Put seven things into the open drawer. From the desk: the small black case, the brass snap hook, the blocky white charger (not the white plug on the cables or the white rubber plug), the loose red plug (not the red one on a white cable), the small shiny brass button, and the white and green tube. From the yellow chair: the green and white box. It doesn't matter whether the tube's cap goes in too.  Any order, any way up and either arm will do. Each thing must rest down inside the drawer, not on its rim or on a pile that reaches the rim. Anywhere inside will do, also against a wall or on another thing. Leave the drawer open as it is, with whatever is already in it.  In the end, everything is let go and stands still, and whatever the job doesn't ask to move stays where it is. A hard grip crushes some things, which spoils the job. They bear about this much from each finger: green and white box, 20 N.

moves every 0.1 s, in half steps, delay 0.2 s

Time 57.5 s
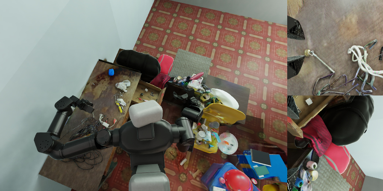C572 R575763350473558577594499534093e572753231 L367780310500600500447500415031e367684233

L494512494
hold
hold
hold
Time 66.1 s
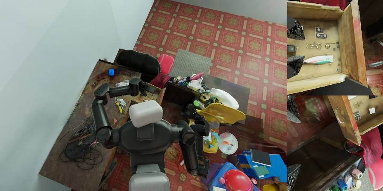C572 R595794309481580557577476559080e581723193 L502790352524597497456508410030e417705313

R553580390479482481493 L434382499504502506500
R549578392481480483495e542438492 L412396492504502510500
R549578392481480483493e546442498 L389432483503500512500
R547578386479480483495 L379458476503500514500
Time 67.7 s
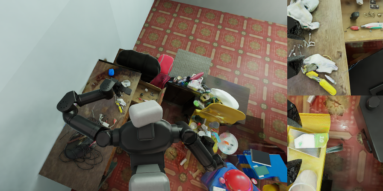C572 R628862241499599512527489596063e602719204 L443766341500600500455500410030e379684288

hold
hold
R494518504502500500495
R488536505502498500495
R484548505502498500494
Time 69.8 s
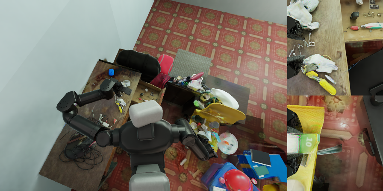C572 R626879242500599513525488596039e599734218 L443766340500600500455500411030e379684288

R500490498500500500495
R500480498500500500505
R502458494
R502442494
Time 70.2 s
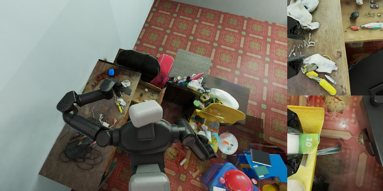C572 R625877242500599513525488596039e600732215 L443766340500600500455500411030e379684288

R496430492
R490426494
R486436497
R484448497
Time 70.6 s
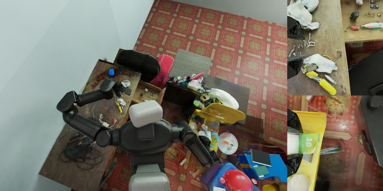C572 R624864241500599513525488596039e601722206 L443766340500600500455500411030e379684288

R488472499
R496490500
hold
hold
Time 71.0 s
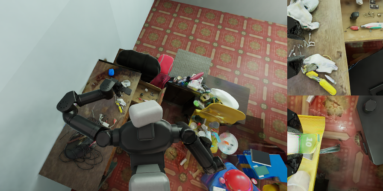C572 R622858241500599513525488596039e601716201 L443766340500600500455500411030e379684288

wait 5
R491480512
R481460523
R464434544
R451414556
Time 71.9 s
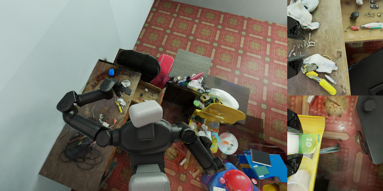C572 R621855242500599512525488596039e600714199 L443766340500600500455500411030e379684288

R439408573502500502500
R434412579502502504500
R428422589504500506500
R424432593504500506500
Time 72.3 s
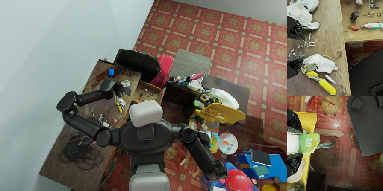C572 R611839253499599511526489596039e598707194 L443766340500600500455500411030e379684288

R419440596504500506500
R413446600504498508500
R413448602504498508500
R413448604504498508500
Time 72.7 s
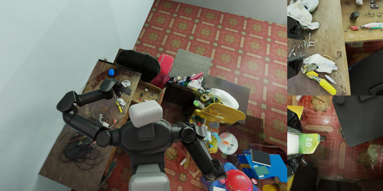C572 R595824273495599511528490595039e597711195 L443766340500600500455500411030e379684288

R411448604504498510500
R411448606504498510500
R413448606504498508500
R411446606504498508500
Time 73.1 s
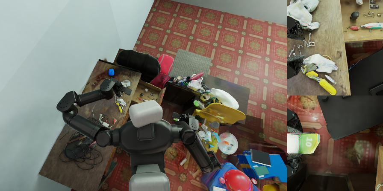C572 R579814292490599511529492595039e598724206 L443765340500600500455500411030e379684288

R411450608506498508500
R411456608506498508500
R409464608504498506500e493562648
R409468610e487548658
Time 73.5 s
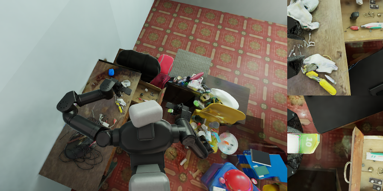C572 R562804311485598512530493595039e597740228 L443765340500600500455500411030e379684288

R411474610504496502500
R409480610
R411488608e445516640
R411492610e444500636
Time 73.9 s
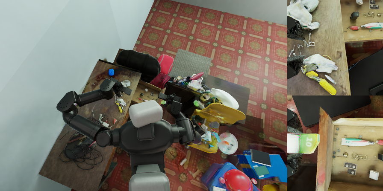C572 R544800332483598512531493595039e590749255 L443765340500600500455500411030e379684288

R415496608
R411500606
R425530599
R438556591e437482571
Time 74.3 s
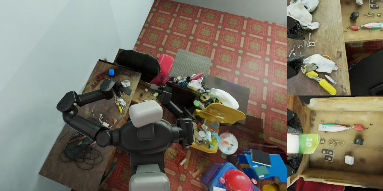C572 R526800353482598513530493595039e577750277 L443765340500600500455500411030e379684288

R478594549e473492529
R515612521
R514622499
R502614500
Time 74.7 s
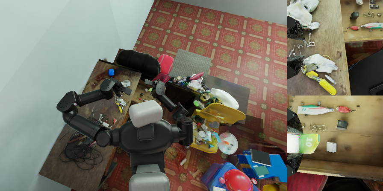C572 R519813365482597514529491595039e567749286 L443765340500600500455500411030e379684288

R492582504
R498558504e489494516
R496540508e497490520
R500530508
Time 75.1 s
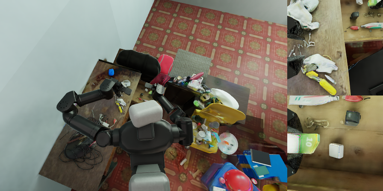C572 R518835366481597513530493595039e562751284 L443765340500600500455500411030e379684288

R500518504500498500515
R498506500500498500515
R502500504500500498512
R504500504500500498505e508494508
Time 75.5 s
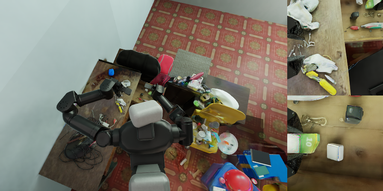C572 R518839366482597513530493595048e561750286 L443765340500600500455500411030e379684288

Re508496506
R504500502
hold
hold
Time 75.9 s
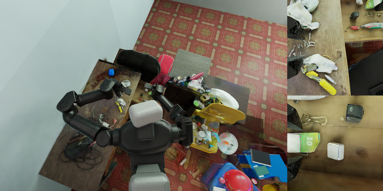C572 R519839367483598513530493595052e562749287 L443765340500600500455500411030e379684288

hold
R504480498
R510458496
R514428493
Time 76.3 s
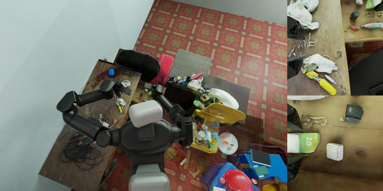C572 R518838366482598512530493595052e563749287 L443765340500600500455500411030e379684288

R517408487
R512386491
R512374493e557470527
R506372500e552462538
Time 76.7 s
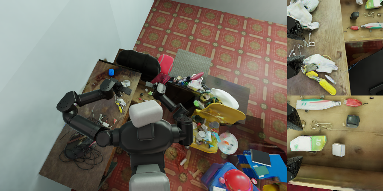C572 R522820363483598511530494595052e571747288 L443765340500600500455500411030e379684288

R504376502
R500406502
R500432506
R500468502
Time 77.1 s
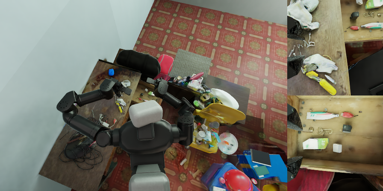C572 R523796363482598513530493595052e579741294 L443765340500600500455500411030e379684288

R500488504
hold
hold
hold
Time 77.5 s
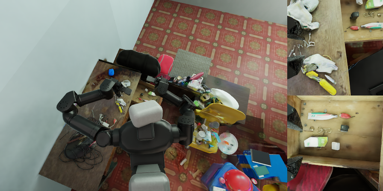C572 R523792363482598513530493595052e580738297 L443765340500600500455500411030e379684288

hold
hold
hold
hold
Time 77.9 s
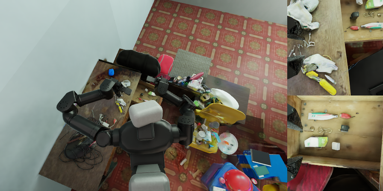C572 R523792363482598513530493595052e580738297 L443765340500600500455500411030e379684288

hold
hold
hold
hold
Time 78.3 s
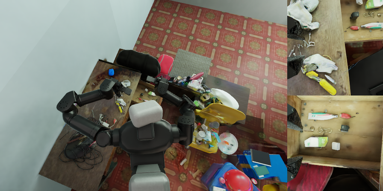C572 R523792363482598513530493595052e580738297 L443765340500600500455500411030e379684288

hold
hold
hold
hold
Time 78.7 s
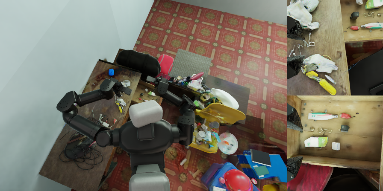C572 R523792363482598513530493595052e580738297 L443765340500600500455500411030e379684288

done
